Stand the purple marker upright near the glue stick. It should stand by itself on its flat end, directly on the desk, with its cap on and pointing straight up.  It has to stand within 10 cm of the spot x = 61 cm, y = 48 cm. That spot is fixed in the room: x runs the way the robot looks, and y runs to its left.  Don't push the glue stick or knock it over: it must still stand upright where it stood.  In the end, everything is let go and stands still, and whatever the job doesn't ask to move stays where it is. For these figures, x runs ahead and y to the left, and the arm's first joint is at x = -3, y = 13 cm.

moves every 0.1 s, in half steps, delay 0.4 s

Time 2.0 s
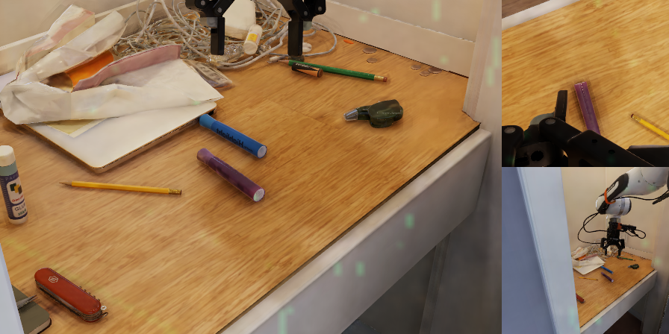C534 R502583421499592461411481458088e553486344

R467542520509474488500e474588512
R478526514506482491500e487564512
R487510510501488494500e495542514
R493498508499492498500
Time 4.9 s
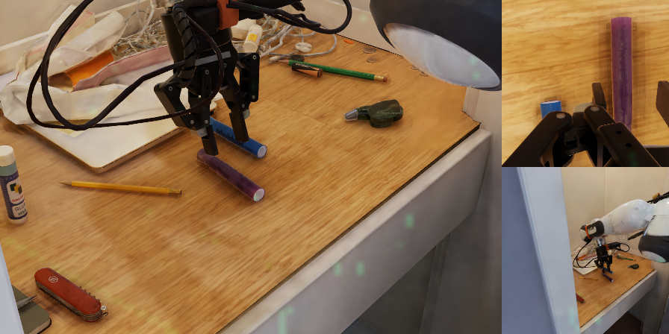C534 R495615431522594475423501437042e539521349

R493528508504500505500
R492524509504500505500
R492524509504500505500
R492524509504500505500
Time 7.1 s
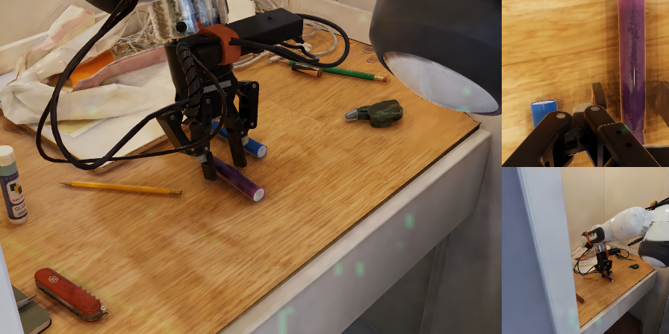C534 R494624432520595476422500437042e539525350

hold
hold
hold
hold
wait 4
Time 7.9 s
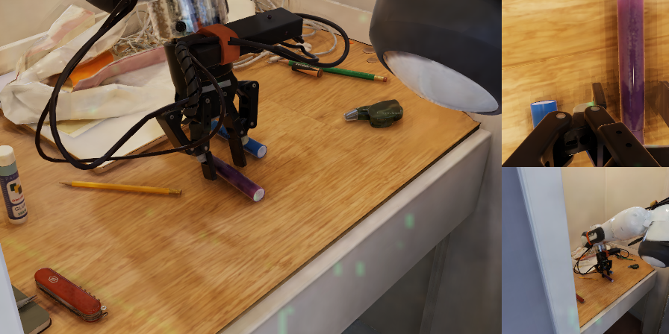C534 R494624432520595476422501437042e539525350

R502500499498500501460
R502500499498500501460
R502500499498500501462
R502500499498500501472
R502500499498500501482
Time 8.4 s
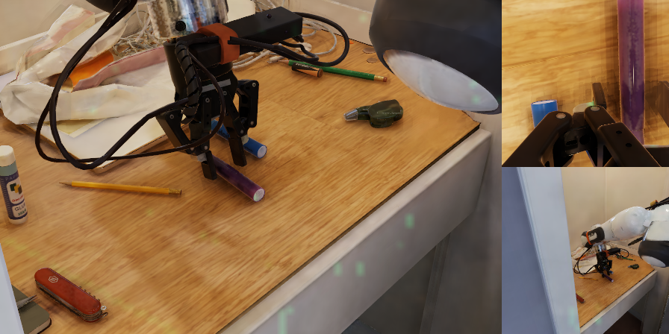C534 R494624432520595476422501437040e539525350

R502500499498500501483
R502500499500500500483
R502500499500498500483
hold
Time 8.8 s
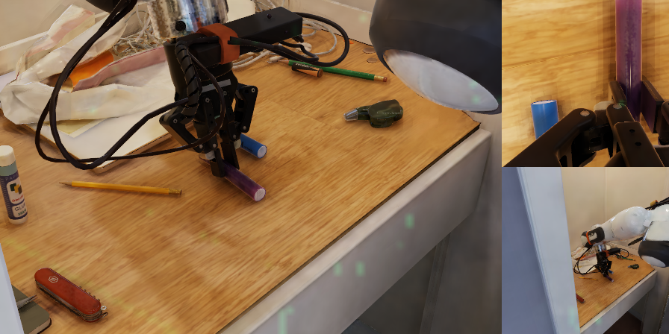C534 R494624432520595476422501437017e539525350

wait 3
R498476497
R496452495502500499490
R490426490503496508490
R488406487508492517490
R484406482512484529490
R482414479513480538490
R480428470514478545490
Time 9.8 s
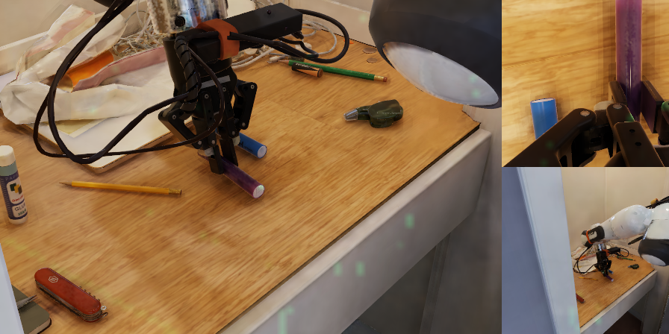C534 R493621431519595476422500437017e539522349

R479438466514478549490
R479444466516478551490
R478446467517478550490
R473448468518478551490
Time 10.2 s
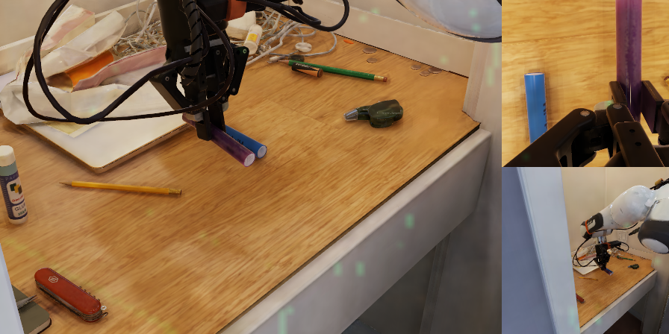C534 R489609430509598483429495430017e537509341

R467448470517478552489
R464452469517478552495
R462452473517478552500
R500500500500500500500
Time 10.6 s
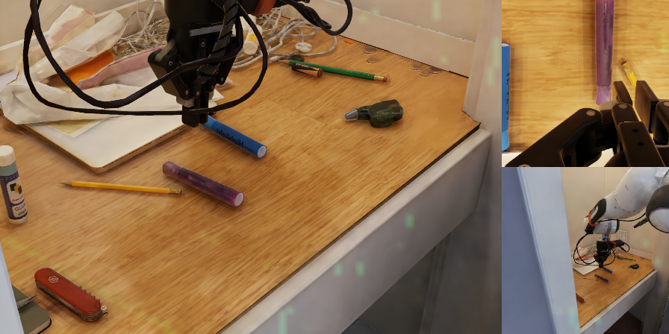C534 R485602426489599490441485421008e539494331

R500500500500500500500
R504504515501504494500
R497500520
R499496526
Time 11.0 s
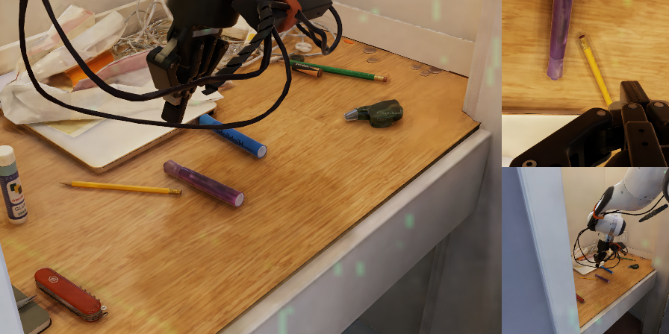C534 R479598419468595492456478413001e543485326

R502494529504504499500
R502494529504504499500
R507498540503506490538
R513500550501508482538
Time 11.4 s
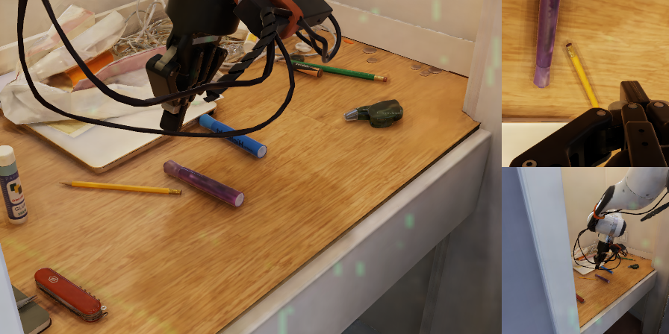C534 R479599416469595490457477413001e544483326

R516510561498512467535
R515518564493514458525
R511530564493514450516
R510540563493514448506
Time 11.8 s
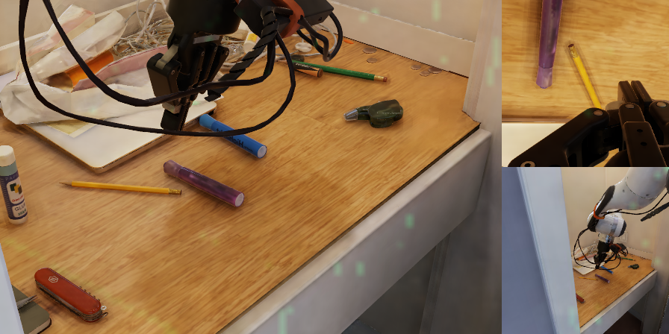C534 R480599417471595491456478413009e543484326

R505550556493514448500
R504556552494514445500
R502562546494512445500
R500564540494512445500
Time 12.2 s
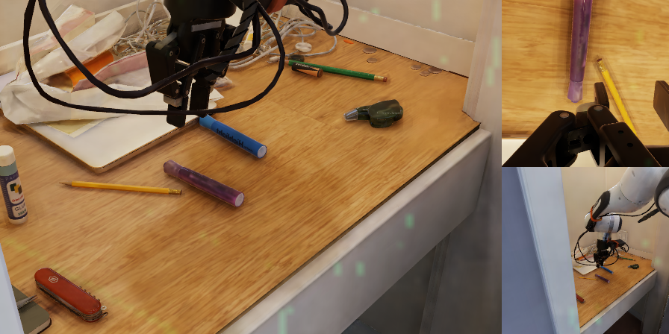C534 R484599422488599488447483417039e540491330

R495572534497508460500
R492574529501502474500
R486568518502498486500
R489554508501498492500
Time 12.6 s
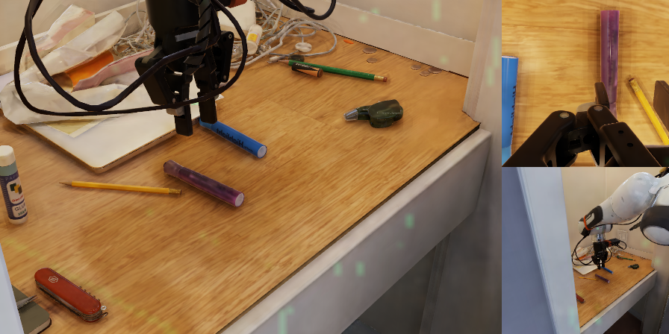C534 R486605427511598483438493422038e537506339

R490536503501498494500
R490526500
R490522500
R492524499
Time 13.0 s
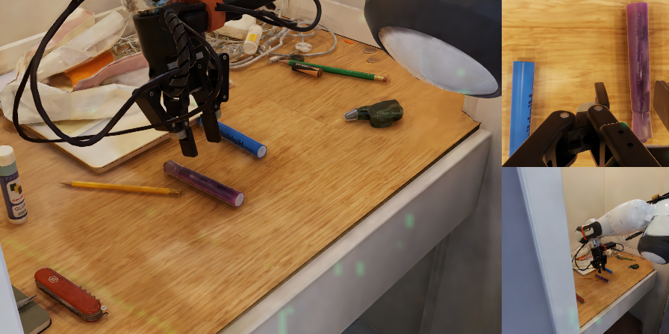C534 R487615430522596481436500423038e538522348

R492526499
R493524498
R492524499
R492524499
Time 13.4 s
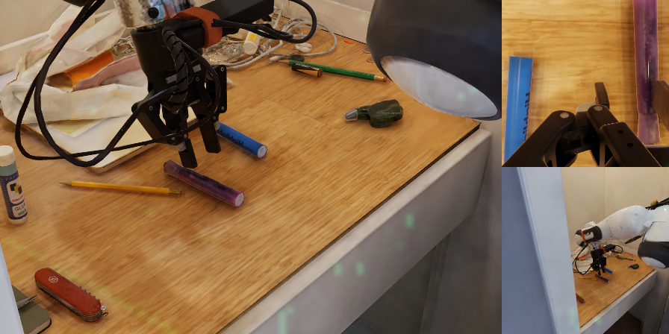C534 R487619431524596482437501423038e539526349

R493526498
R492524496
R492524496
R492524496
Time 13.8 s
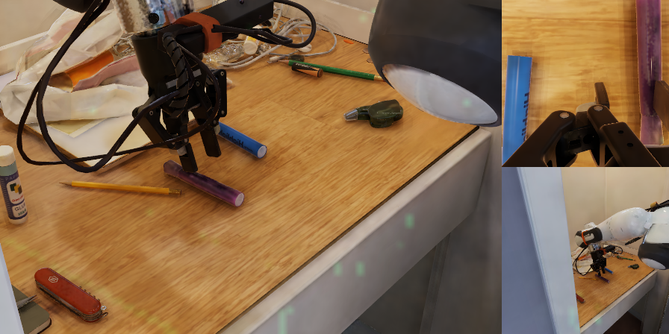C534 R487620431524595482437501422038e539527350

R494524495
R494524495
R494524495
R494524495
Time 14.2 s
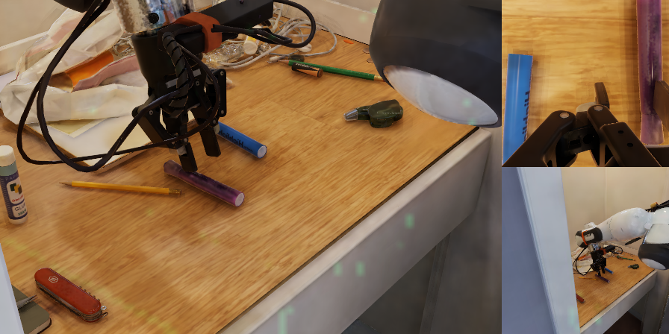C534 R487620431524596482437501422038e539527350

R494524495
R494524495
R498504511
R502484526
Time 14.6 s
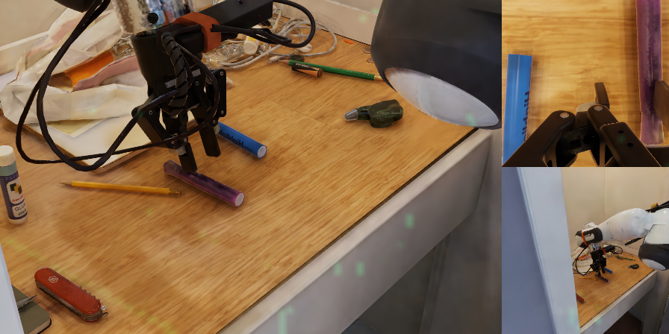C534 R487620431524595482437501423038e540528351

R500482520
R497480510
R490486493
R483492478
R481492472
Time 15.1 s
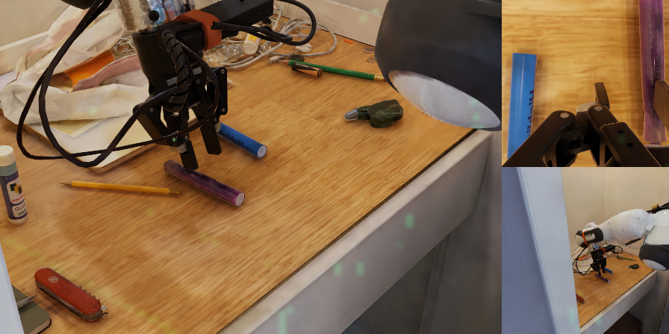C534 R487620433524595482436501423038e541529352

R486494471
R491496474
R496494481
R497490490
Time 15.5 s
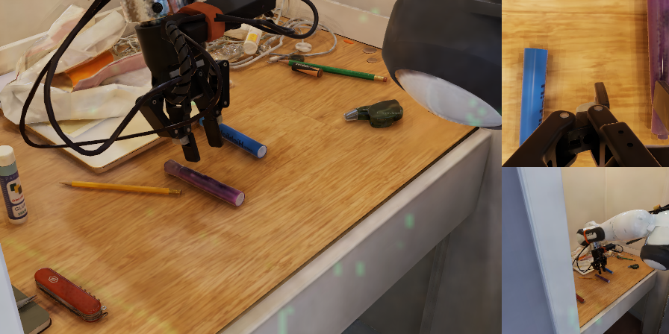C534 R487619434524595482436501423038e542530354

R496486495
R496486498
R496486498
R496486498
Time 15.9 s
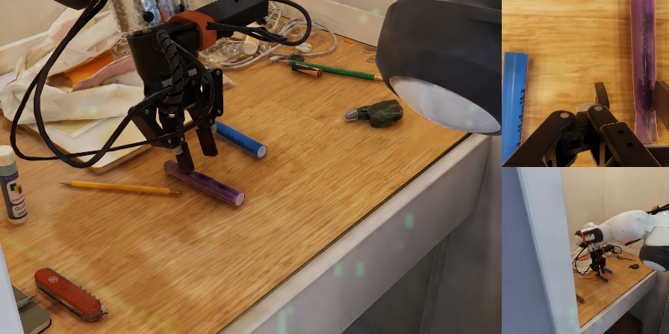C534 R486620431525595481437501422038e541530352

R496488498
R498492497
R499496498
hold
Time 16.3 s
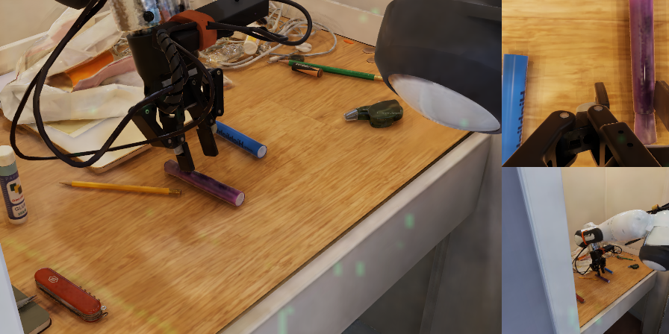C534 R486619431525595481437501423038e540529352

hold
R501504502
hold
hold
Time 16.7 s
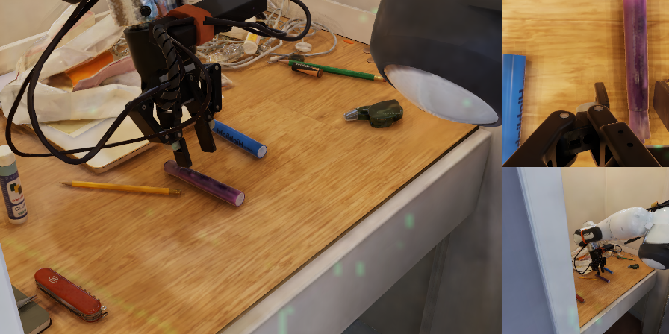C534 R485618430524595482436502423038e539527350

hold
hold
R499500496498496501500
R497500490496494501500
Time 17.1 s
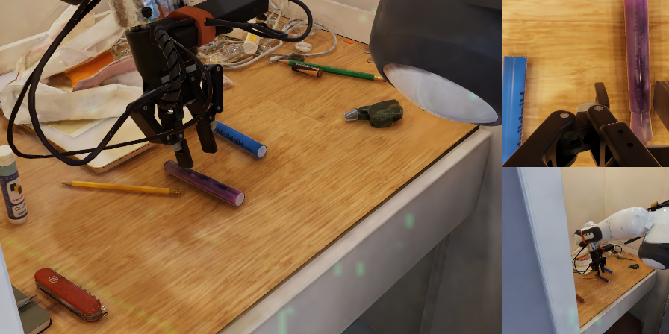C534 R486618430525595482436502423038e539527350

R499502486496494501500
R500504483
R501510484
R500514490
R501516494
R500518497
R500520497
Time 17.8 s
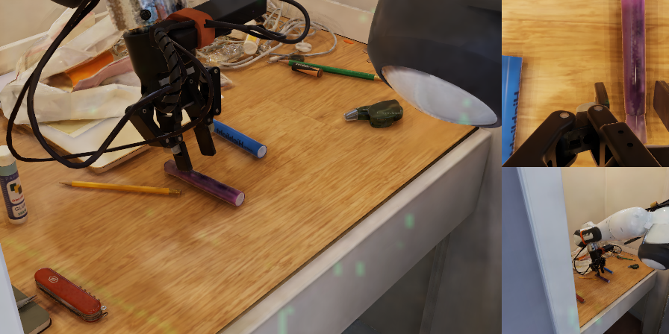C534 R485619429525595482438501422038e539527350

R499524498
R499526498
R497526500
R497524500
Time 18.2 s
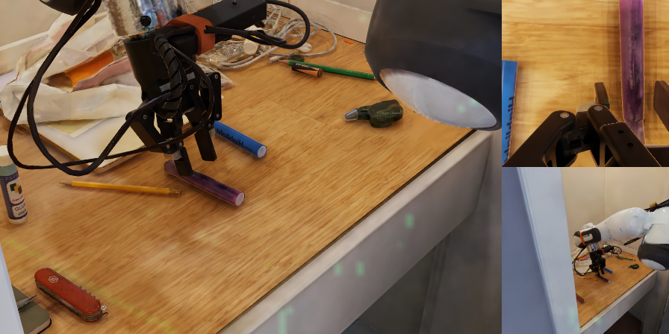C534 R486620428525595481438501422038e538527349

R497520500
R496516501
R496512501
R496512501
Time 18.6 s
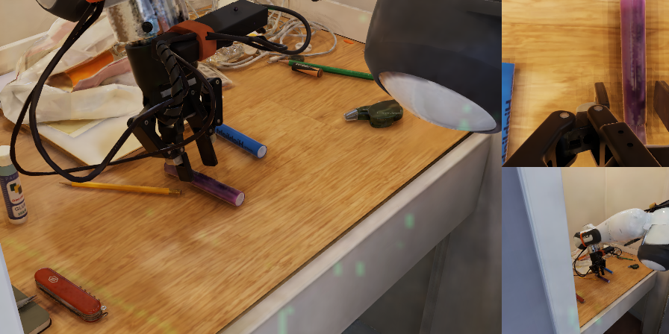C534 R486622428525595481438501422038e538527349

R496512501
R496512501
R497508502
R497506502
R495502504
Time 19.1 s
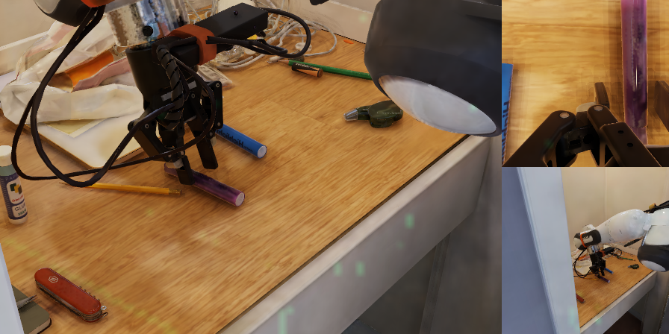C534 R486623428525595481438501422038e538528349

R494498502
R494498502
R496498501
hold
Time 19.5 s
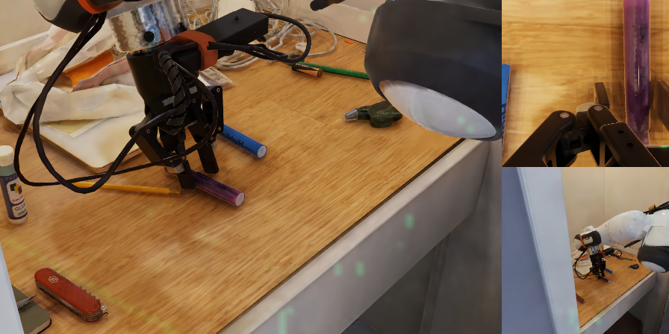C534 R486624428525595481438501421038e538529349

hold
R502500496
R502500496
R502498496
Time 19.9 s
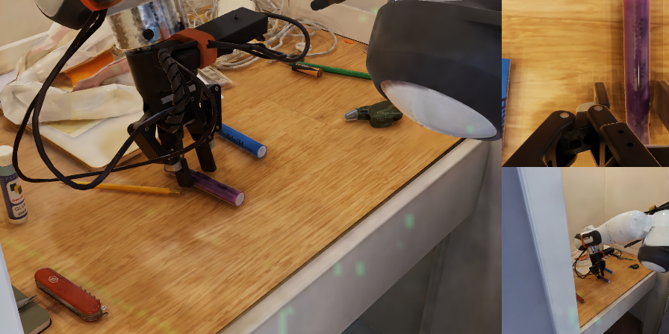C534 R485624428524595481438500421038e539529349

R502498496
R502498496
R502498496
R502498496
R502498496
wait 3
R500498500500502500462
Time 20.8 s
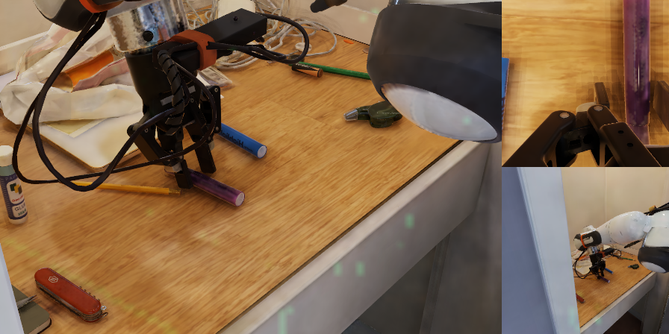C534 R485624428524595481439500421038e539529350

R500498500500502500462
R500498500500502500465
R500498500500502500476
R500498500500502500483
R500498500500500500483
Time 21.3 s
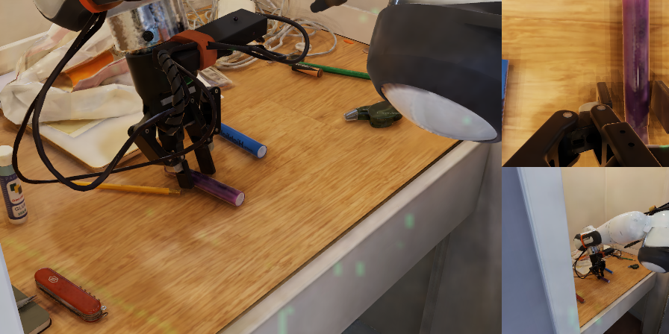C534 R485624428525595481439500421030e539529350

R501498502500500500483
hold
hold
hold
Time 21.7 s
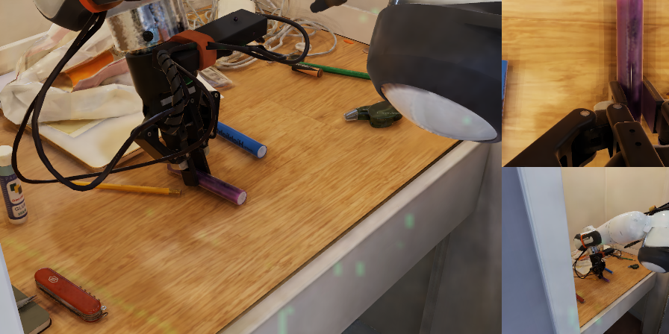C534 R485624428525595480438500421017e539529350

hold
R500474500
R497452500
R491424494503494510490
R486404488506490521490
R484404479510484533490
R484414469510482543490
R490430457512480549490
R497442450510478550490
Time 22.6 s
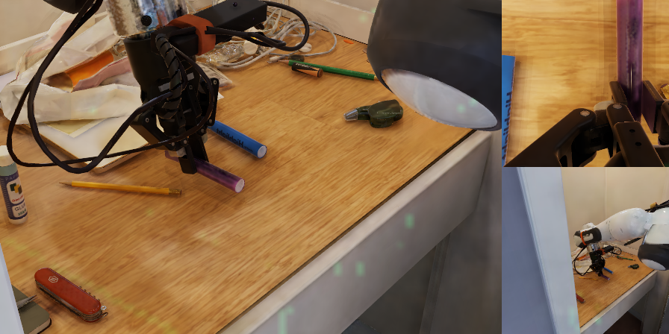C534 R484618429523596481438499421017e538525348

R501452444511478552490
R500458443513476550490
R496462441514476552490
R492466439514476552490
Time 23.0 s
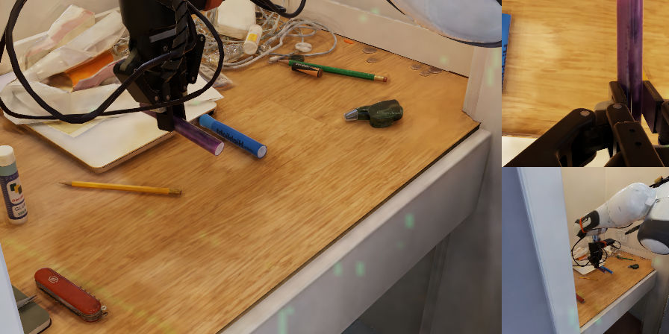C534 R478604429505599489445493416017e536508338

R489470438516476551490
R487470440517476552490
R488474441518476551490
R487476442518476551490
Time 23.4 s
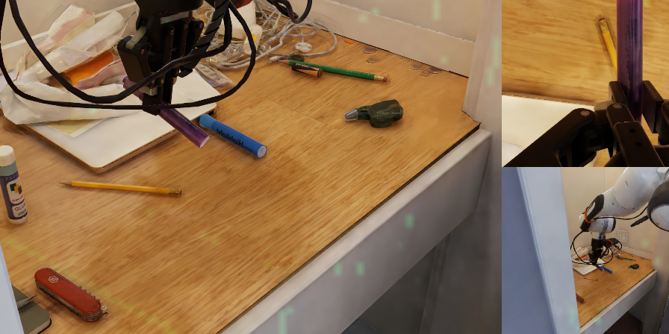C534 R474597425480598494456486411017e539493329

R489482446520476550490
R491486452522478549490
R494494455523478548490
R496500458522480546490
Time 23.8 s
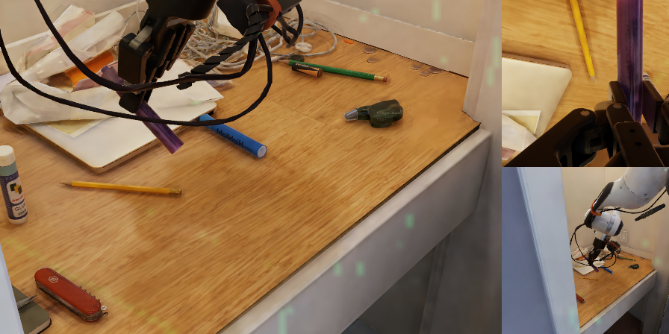C534 R468593419455589496470481406017e544483326

R497508460524480545490
R497514460522478543490
R497520460522478546490
R498526461522478546490
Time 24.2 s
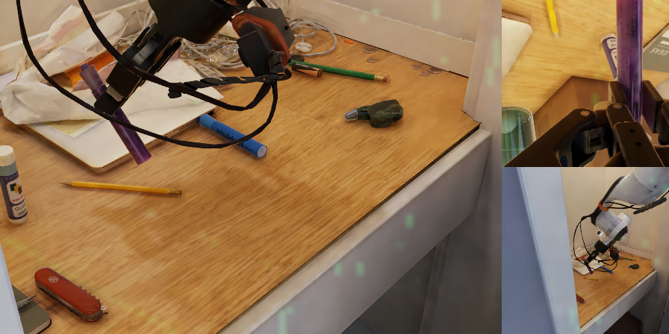C534 R462590413433574496485481403017e549478327

R500538467522478546490
R503552470521480544490
R505564476518484531490
R507568482514490519490
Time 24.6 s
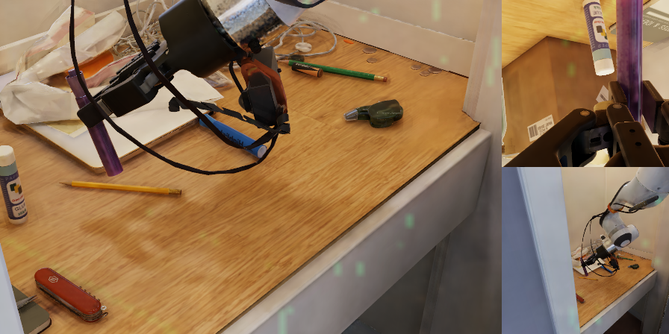C534 R458590409416554495498487401017e551478331

R505564484512494509490
R500552487509496506490
R500542490510496503490
R502542493507498500490
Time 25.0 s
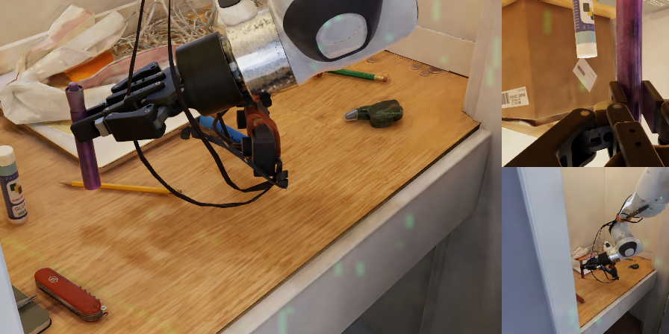C534 R457593406407534490509495401017e550483337

R506544495506498498490
R506548495506498498490
R508550494508498497490
R509546496506500495490
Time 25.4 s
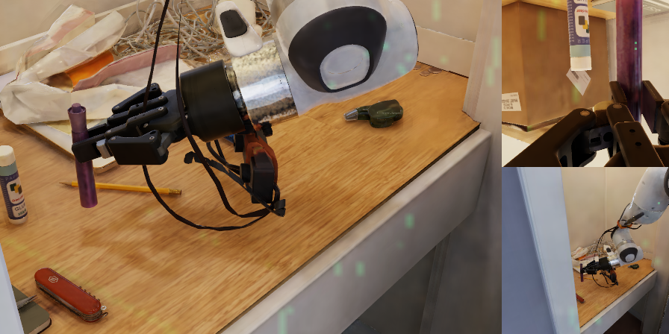C534 R456597404405529489511497401017e549487340

R509540496506500495490
R508534494505500496490
R509530496505500496490
R509530496505498496490
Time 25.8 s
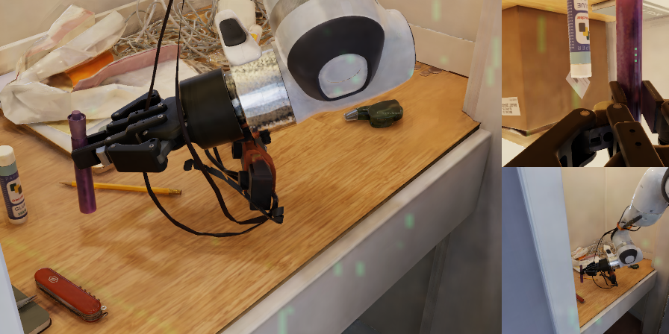C534 R456599404405529489511498401017e548488340

R509530496506498495490
R509528496505500496490e490510497
R506522495
R503512498
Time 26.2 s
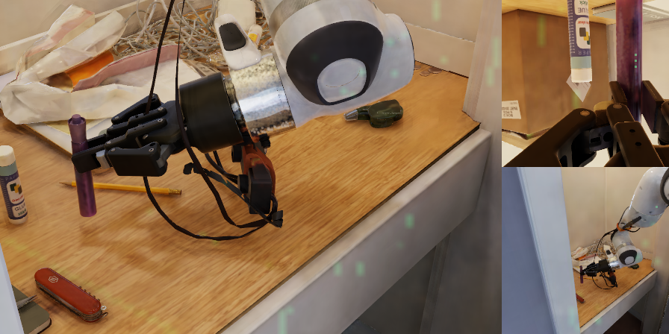C534 R456600404405529489511498401017e547489341

R500504497
R499496498
R499494498
R500496500
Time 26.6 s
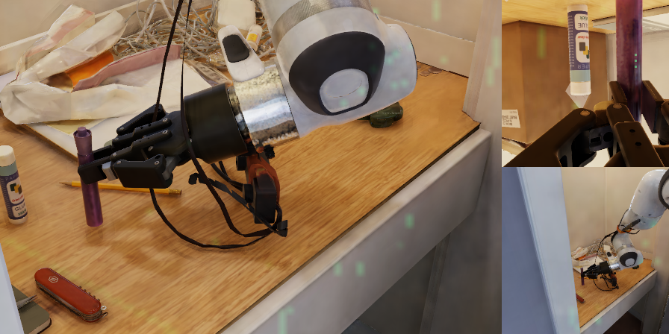C534 R457604404405530489511499401017e547490341

R501496502
hold
hold
hold
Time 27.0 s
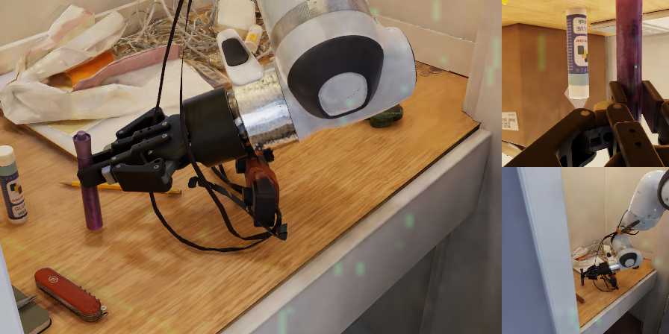C534 R457604403405530489511500401017e546491341

hold
hold
hold
R500504497
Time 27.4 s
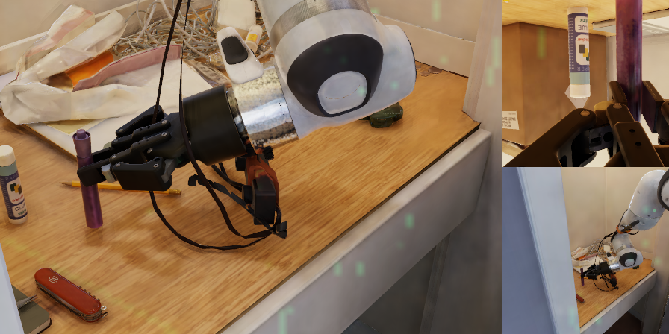C534 R457604404405531489511500401017e546491340

R499510498500500500490
R499510498
R499514498
R499518498
R499522498
R499524498
R497524500e482522496
R496522498e482522496
R494522499
R494522499
R496520501
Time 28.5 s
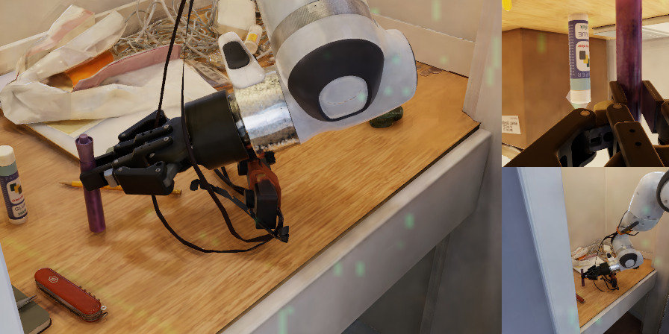C534 R457606404406531490511500401017e546491340

R500500500500500500490
hold
hold
hold
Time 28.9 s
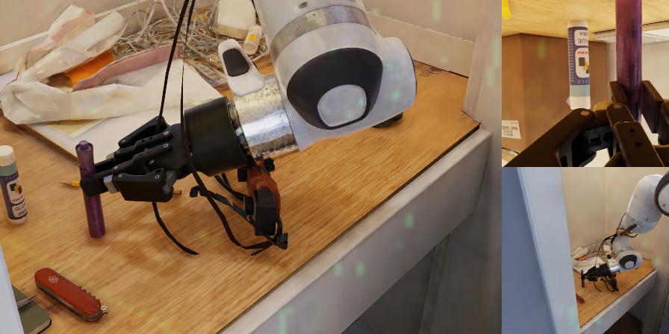C534 R457607403405531490510500401017e544493340

hold
R502502499500500500540
R502502499500500500540
R503502500500500500540
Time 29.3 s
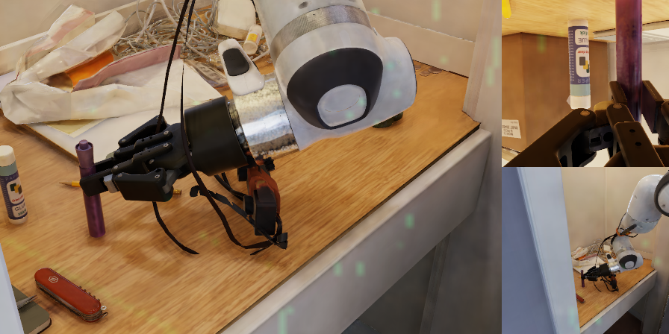C534 R457607403405531490510500401017e544493339

R503502500500500500540
R523498500500500500540
R544494502500500500540
R574468505498500501532
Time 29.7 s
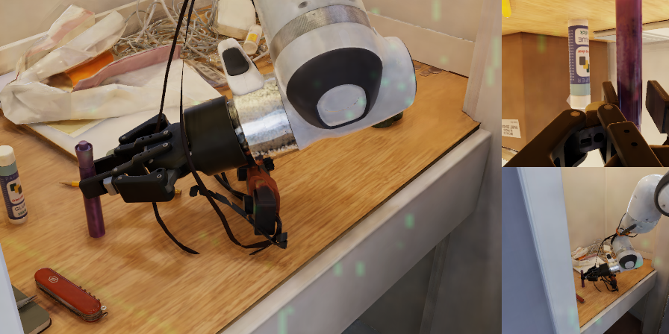C534 R457607403405531490510500401032e544493339

R595440504498498501523e537442490
R583428498500496503514e539436486
R563426490501496502505
R534444479
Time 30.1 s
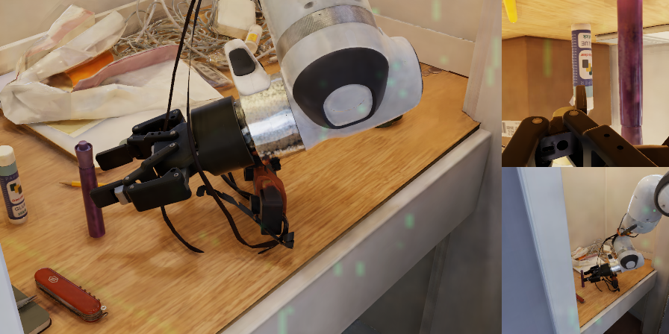C534 R460608405406532491509500400069e545492339

R514464472
R507480472497494500500
R506490478499494498500
R507494482499494498500
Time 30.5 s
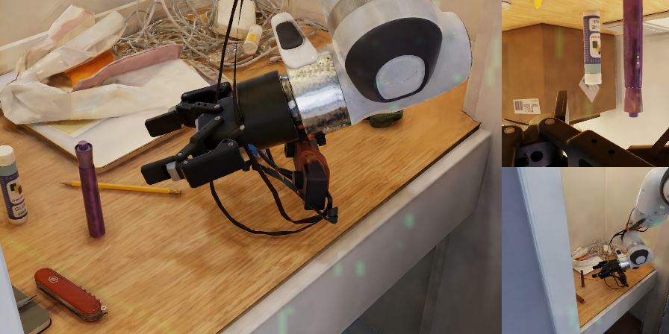C534 R471601408405531493507501400088e548487339

R508492487
R506490491
R504490495
R503492498
